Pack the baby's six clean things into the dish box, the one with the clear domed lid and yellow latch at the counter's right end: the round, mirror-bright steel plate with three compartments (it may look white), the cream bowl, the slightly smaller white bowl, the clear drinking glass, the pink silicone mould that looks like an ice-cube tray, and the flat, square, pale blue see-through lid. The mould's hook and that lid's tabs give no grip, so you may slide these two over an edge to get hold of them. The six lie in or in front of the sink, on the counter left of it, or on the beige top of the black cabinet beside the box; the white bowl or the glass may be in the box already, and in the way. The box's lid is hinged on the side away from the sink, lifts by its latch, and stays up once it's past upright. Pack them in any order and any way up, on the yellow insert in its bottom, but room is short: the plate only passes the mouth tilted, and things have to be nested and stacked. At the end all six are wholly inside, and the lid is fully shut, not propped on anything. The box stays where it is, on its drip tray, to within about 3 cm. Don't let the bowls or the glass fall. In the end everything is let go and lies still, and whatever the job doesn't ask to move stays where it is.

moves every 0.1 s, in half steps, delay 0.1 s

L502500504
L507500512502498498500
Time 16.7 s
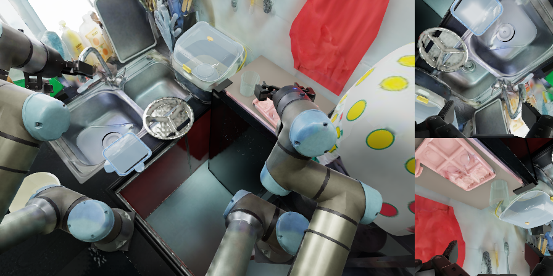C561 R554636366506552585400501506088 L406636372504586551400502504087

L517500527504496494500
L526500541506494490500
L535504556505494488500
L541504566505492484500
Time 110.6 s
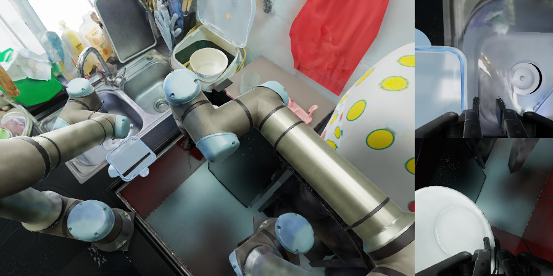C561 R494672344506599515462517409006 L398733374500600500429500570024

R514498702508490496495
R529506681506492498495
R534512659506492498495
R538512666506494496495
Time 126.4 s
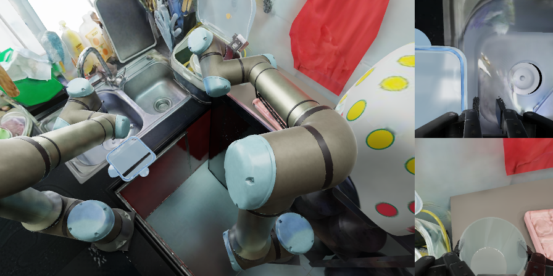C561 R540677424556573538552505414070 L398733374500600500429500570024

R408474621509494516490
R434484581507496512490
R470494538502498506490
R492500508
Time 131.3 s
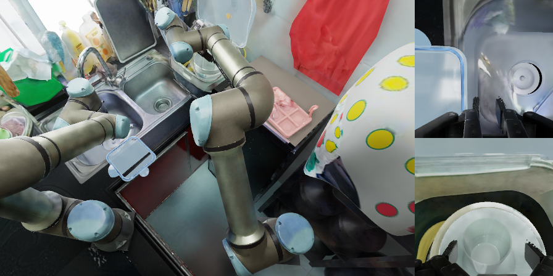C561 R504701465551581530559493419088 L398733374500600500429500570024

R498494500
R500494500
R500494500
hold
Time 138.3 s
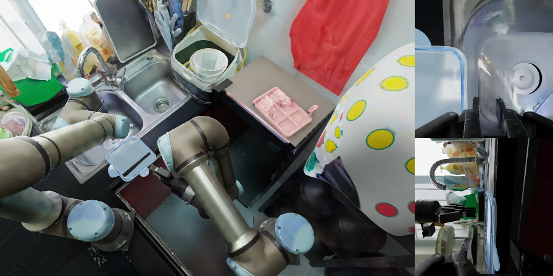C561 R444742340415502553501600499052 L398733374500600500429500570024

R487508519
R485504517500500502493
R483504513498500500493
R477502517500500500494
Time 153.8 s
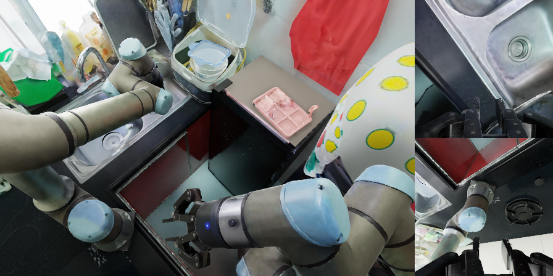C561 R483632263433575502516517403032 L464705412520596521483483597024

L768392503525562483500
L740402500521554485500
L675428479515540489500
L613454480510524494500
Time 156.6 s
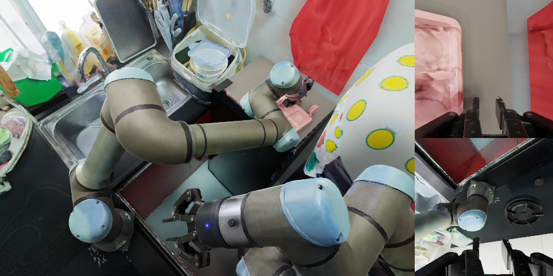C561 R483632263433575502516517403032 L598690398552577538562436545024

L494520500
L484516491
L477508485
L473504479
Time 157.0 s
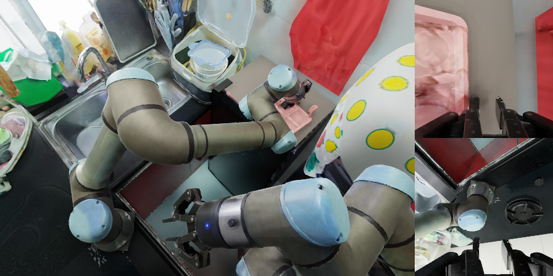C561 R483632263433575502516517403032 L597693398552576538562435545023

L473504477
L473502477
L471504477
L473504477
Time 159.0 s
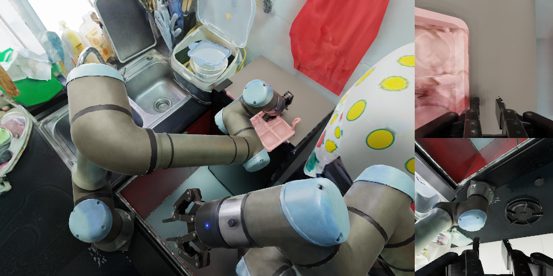C561 R483632263433575502516517403032 L578693384552576538562435545023

L500496498
L500486500
L502478502
L504472502
L504472504
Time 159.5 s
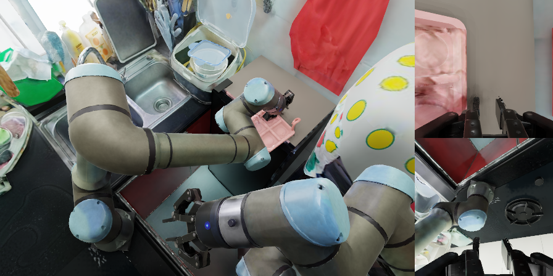C561 R483632263433575502516517403032 L578691384552577538562436545024

L504472504
L502480502
L500490500
hold
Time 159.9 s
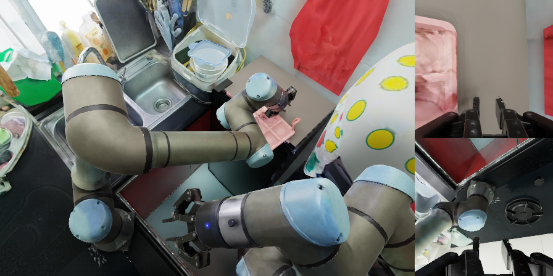C561 R483632263433575502516517403032 L579687384552577538562436545024

hold
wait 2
L496500496502502496500
L492500490502504490500
L483500483503504486500
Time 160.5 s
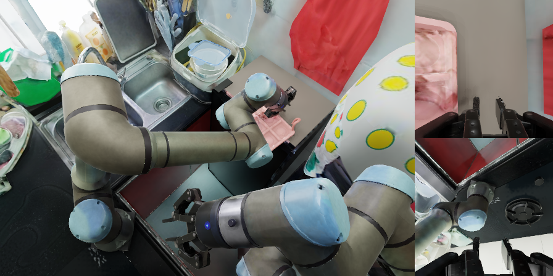C561 R483632263433575502516517403032 L578687383554575538561434544024

L477498479505504482500
L469496474507504478500
L462492468509506474500
L452488460509506474500
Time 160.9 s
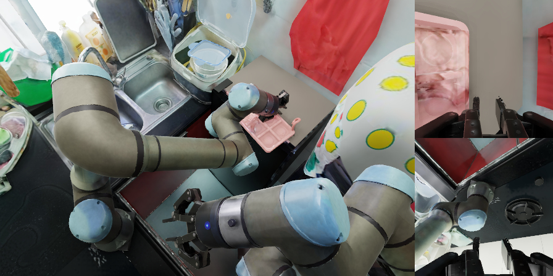C561 R483632263433575502516517403032 L574686380563567538554426540024

L444486457509508472500
L434482453509508472500
L426478454509508470500
L420474452511506469500
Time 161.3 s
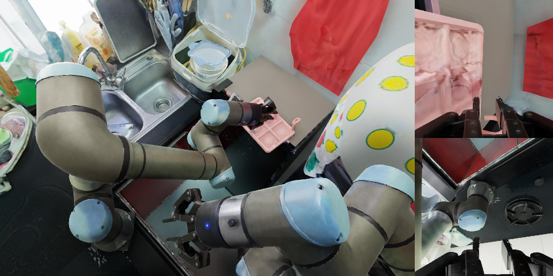C561 R483632263433575502516517403032 L563684372576553539542415534024

L417472450511506471500
L417472450511506473500
L420472456509506476500
L428474459507506480500
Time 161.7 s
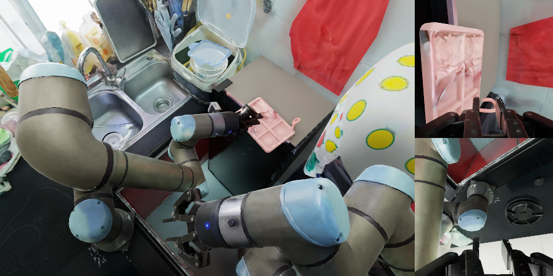C561 R483632263433575502516517403032 L548679364585536538527407527024

L436476467505506484500
L451482474505504488500
L469490483504502492500
L488496493
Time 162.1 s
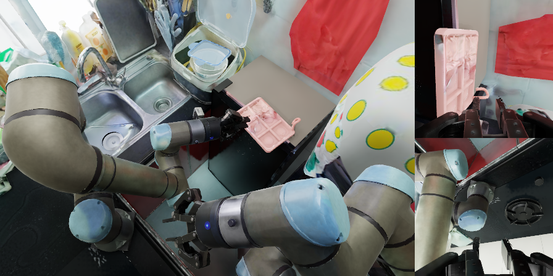C561 R483632263433575502516517403032 L537675358590525537518404522024

hold
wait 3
L502502502
L506510506504500498500
L510522509508500494500
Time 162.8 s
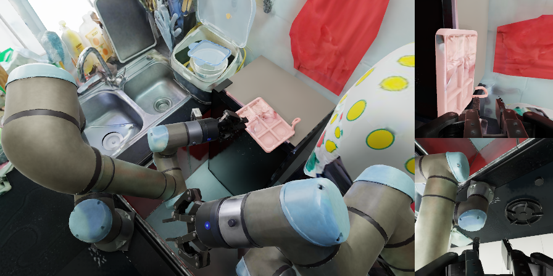C561 R483632263433575502516517403032 L537675357590524537517404522024

L513536513512500491500
L511546515513500489500
L507554516515500489500
L499558512515500489500
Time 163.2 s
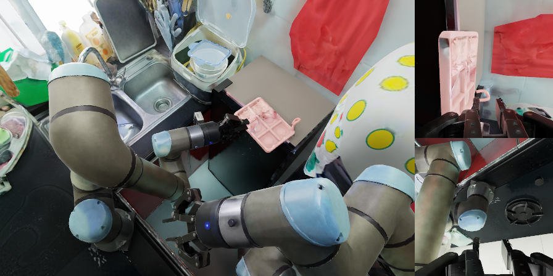C561 R483632263433575502516517403032 L538681360591516538511402515024

L492560510516500491500
L486558507516498491500
L484552505514498491500
L484540503510498494500
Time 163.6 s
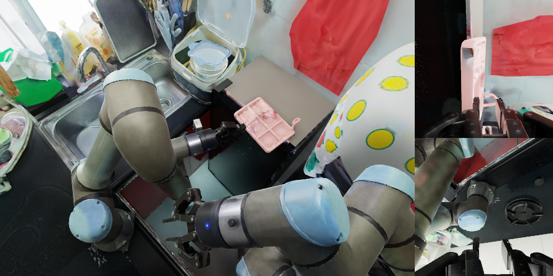C561 R483632263433575502516517403032 L537691361591507540505400505024

L490526502506500496500
L494512500
L498504500
hold
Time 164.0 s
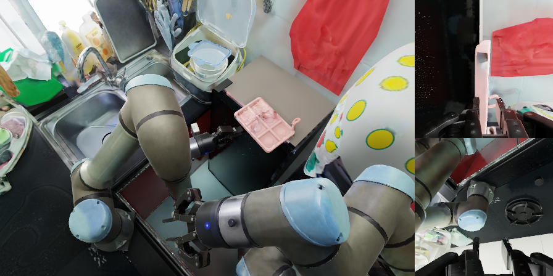C561 R483632263433575502516517403032 L535695361591503540502400502024

hold
hold
L506508500502500498516
L514512501504500494516
L520514503504500492523
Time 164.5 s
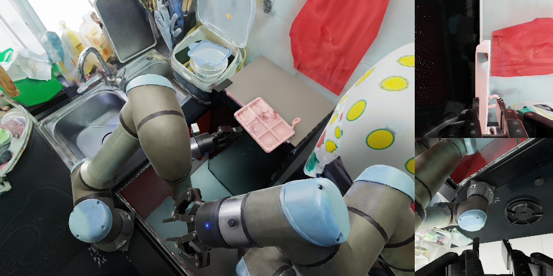C561 R483632263433575502516517403032 L536696361591502540501400501031

L522510505504502492511
L524506509502502496507
L527502511
L527500511
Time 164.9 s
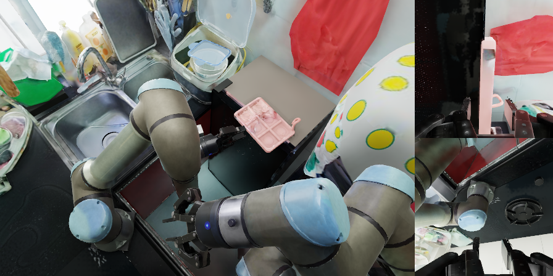C561 R483632263433575502516517403032 L540698363592497540498400499047

L525498511
L522498509
L518498509
L516498507
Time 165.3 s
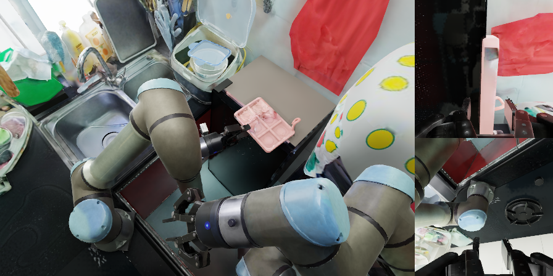C561 R483632263433575502516517403032 L544698364592497540498400499047

L514498507
L508500504
hold
L500500500500498500460
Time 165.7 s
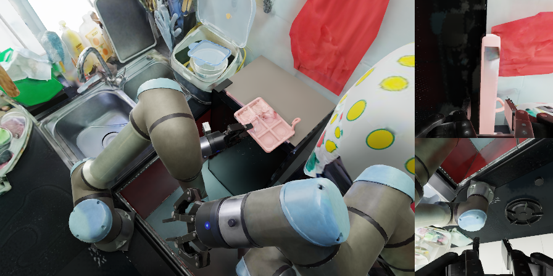C561 R483632263433575502516517403032 L546697365592497540497400499047

L500500500500498500460
L500500500500500500460
L500498500500500500469
L500500500500500500481
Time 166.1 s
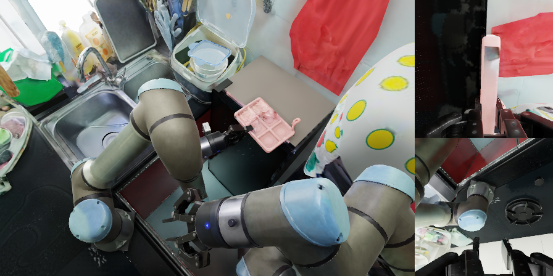C561 R483632263433575502516517403032 L546698365592497540498400499018

L500498500500500500482
L500498500500500500482
hold
hold
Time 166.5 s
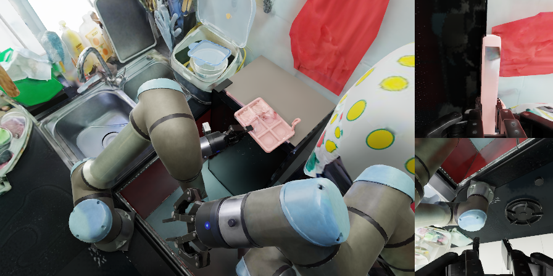C561 R483632263433575502516517403032 L546698365592498540498400499017

hold
hold
L500490500
L500484500
L500476500
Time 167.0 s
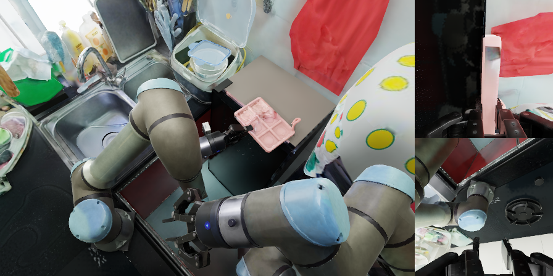C561 R483632263433575502516517403032 L546697365592498540498400499017

L500478500
L500476500
L500478500
L500484500
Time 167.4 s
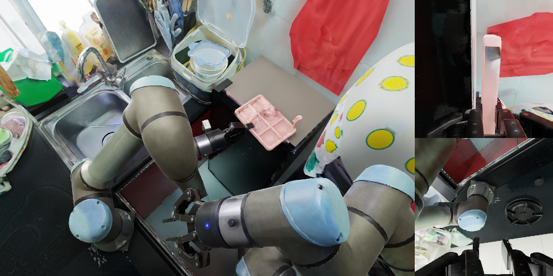C561 R483632263433575502516517403032 L546693365592498540498400499017

L500494500
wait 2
L500498508
L498496532498502504490
L489488569498502506490
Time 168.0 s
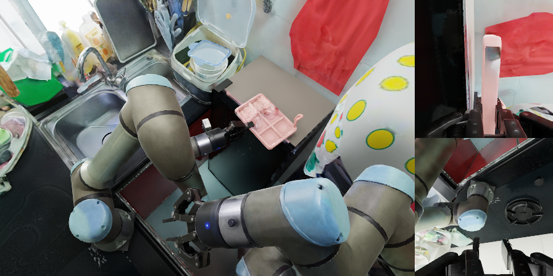C561 R483632263433575502516517403032 L546691366592498540498400499017

L477478603496502510490
L458470628492502510490
L435458645489504513490
L407446655487504511490
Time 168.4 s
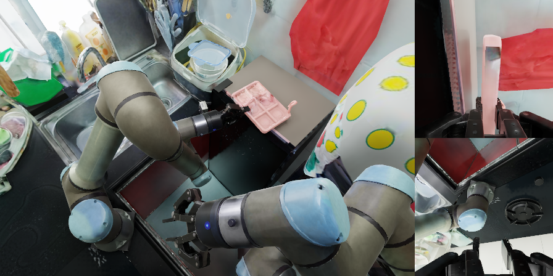C561 R483632263433575502516517403032 L539687388592507538506400504017

L383434650484504509490
L364426635484504505490
L357422613484504503490
L364424589486502501490
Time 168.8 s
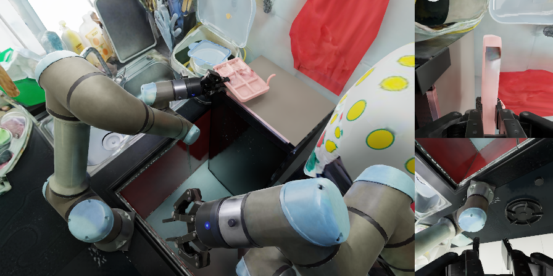C561 R483632263433575502516517403032 L517675413593515535510401514017

L389436562488502499490
L428456534492500498490
L467478516
L492492502
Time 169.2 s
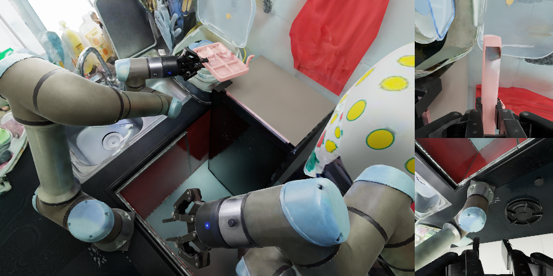C561 R483632263433575502516517403032 L502666421593516533510402520017

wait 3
L500502508
L499510528498502504490
L499522556498504510490
L496534580497506514490
